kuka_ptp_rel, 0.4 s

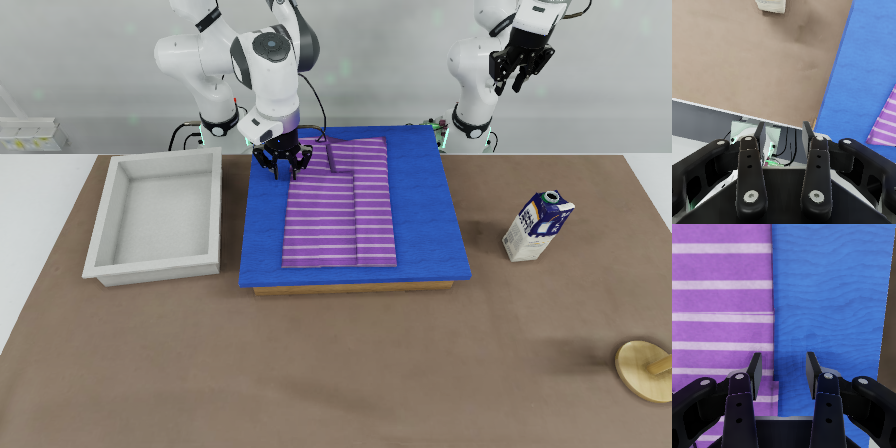R joints 6 -19 27 -141 9 123 29, 359 -161 126, 0 -1 -100, -3 -100 1, 42. L joints -3 -50 -8 -136 -7 87 -19, 274 345 319, 0 -1 -100, 25 -97 1, 42. Camera 1051 -45 882, -58 1 -81, 0 100 1

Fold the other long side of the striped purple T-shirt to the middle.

R: PTP_REL {A1 -0.02, A2 0.35, A3 0.10, A4 -0.03, A5 -0.12, A6 0.24, A7 0.41}
R: GRIP(1.5)
L: PTP_REL {A1 0.00, A2 0.00, A3 -0.01, A4 0.00, A5 0.00, A6 0.00, A7 -0.14}
L: GRIP(41.6)
